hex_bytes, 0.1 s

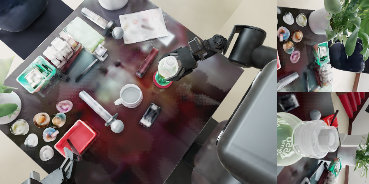R 99 730 221, -84 43 -33, -37 0 93, 68. L -266 624 -82, -47 57 67, 80 -3 59, 107. Camera 870, 0 98 19, 100 0 0

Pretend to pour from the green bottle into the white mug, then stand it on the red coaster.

7DF7FC809800800800BF9800800800800800800000
